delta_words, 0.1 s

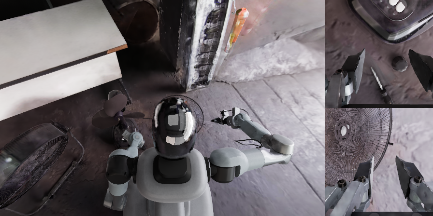R 407 1379 672, -40 83 38, 89 45 -4, 28. L -224 1450 505, -19 96 21, 57 -7 82, 56. Camera 1591, 0 87 50, 100 0 0

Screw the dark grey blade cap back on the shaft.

R right 0 close 1 L right 9 down 18 away 2 tipnear 4 ccw 3 tipright 3
